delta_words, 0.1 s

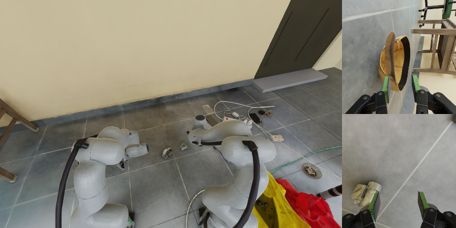R 205 1061 652, 3 100 -2, 79 -3 -61, 70. L -514 1041 512, -95 30 -12, -29 -96 -4, 42. Camera 1154, -1 72 70, 100 1 0

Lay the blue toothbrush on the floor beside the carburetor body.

R right 28 up 2 near 8 tipaway 1 ccw 8 tipleft 2 close 31 L right 0 tipaway 0
